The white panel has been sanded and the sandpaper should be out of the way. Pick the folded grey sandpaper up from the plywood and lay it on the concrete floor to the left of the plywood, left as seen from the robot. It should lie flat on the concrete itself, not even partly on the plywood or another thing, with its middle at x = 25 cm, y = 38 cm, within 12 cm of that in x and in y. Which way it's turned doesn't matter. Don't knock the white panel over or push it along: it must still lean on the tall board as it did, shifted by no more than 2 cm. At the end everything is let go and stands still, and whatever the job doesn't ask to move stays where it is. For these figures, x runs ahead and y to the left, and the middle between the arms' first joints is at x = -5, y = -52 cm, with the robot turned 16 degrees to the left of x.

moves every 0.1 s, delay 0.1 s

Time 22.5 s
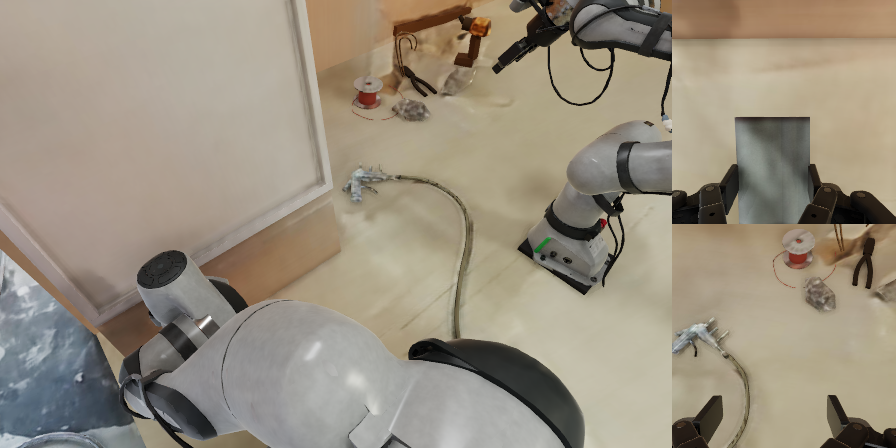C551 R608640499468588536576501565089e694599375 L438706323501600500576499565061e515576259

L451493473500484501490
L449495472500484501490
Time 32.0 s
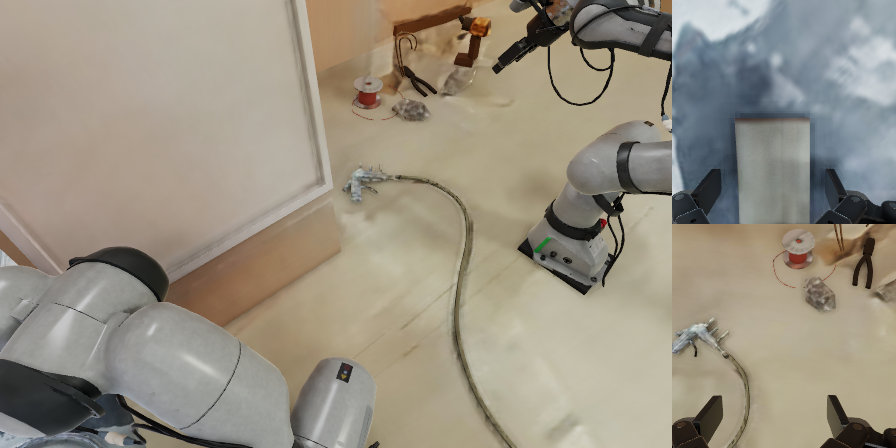C551 R608640499468588536576501565089e694599375 L330743320500600500524500597090e427609301

L498479501
L498459501
L505437496
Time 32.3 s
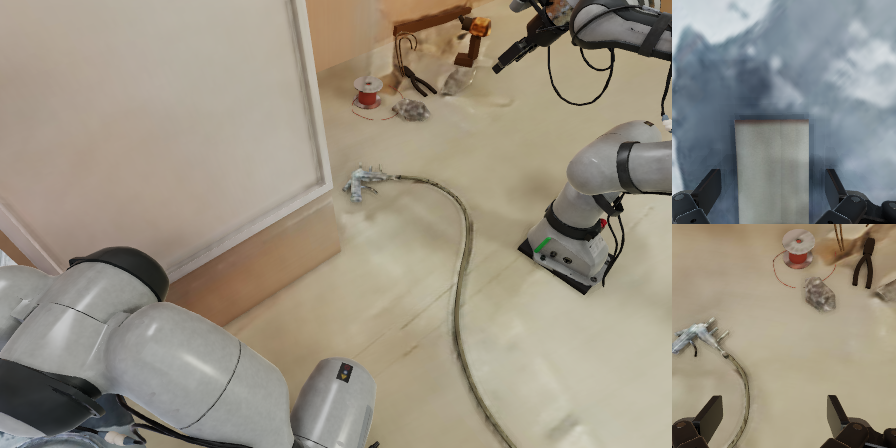C551 R608640499468588536576501565089e694599375 L329741321499600501525500597090e427608301

L514421490
L517435488
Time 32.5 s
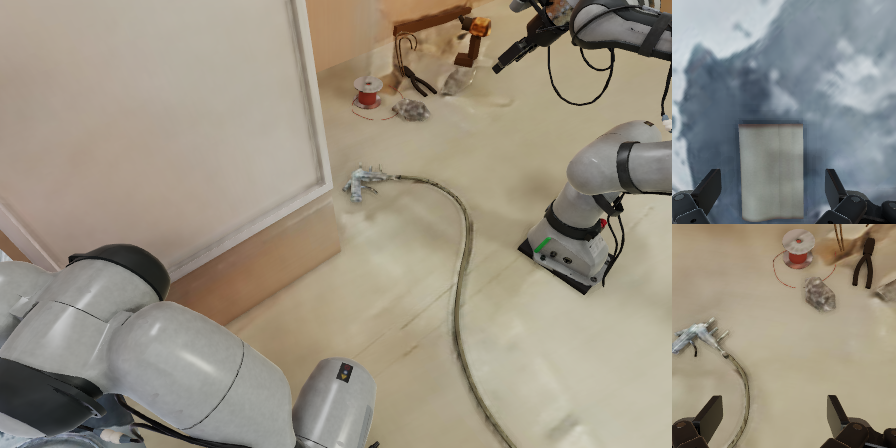C551 R608640499468588536576501565089e694599375 L328732322498600502524499597090e430604300

L519457488
L520481489497501498500
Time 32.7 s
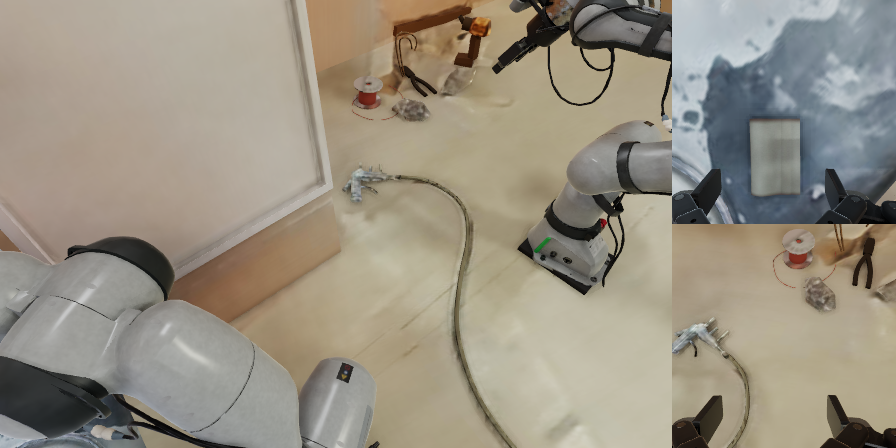C551 R608640499468588536576501565089e694599375 L328722321498600503524498597090e433600299

L518497490497501497500
L514502491497501498500
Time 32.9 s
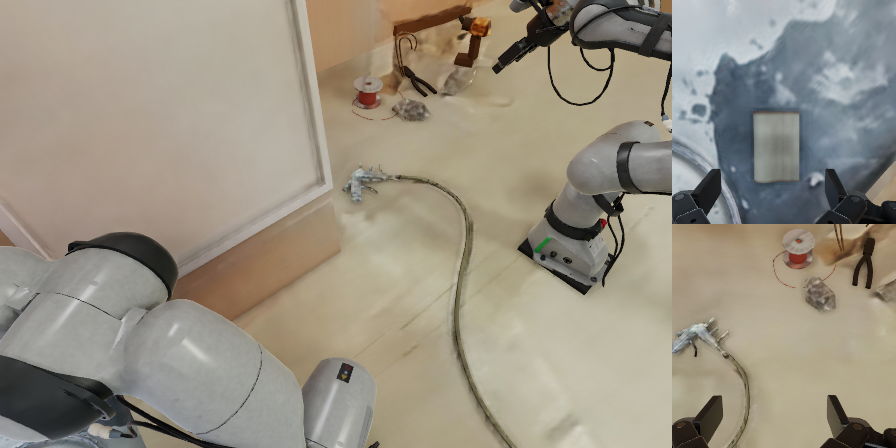C551 R608640499468588536576501565089e694599375 L330721320499600502524498597090e434598298

L508500493497501499500
L502496495
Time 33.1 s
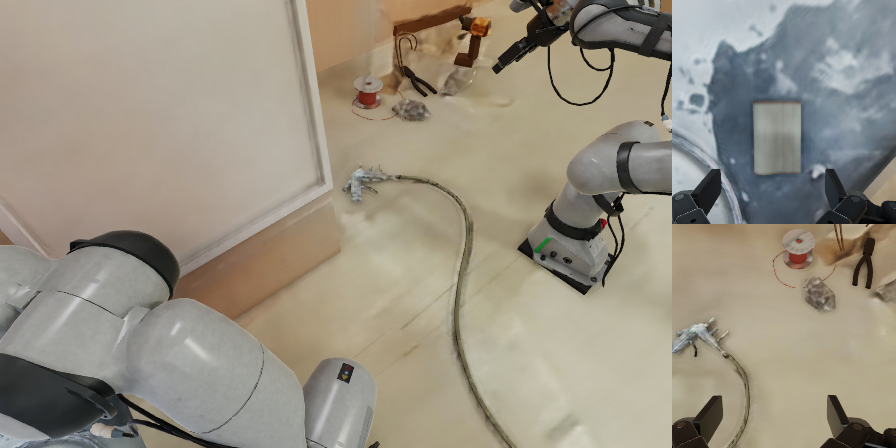C551 R608640499468588536576501565089e694599375 L333723319501600501524499597090e435598298

L499494497
L498494499
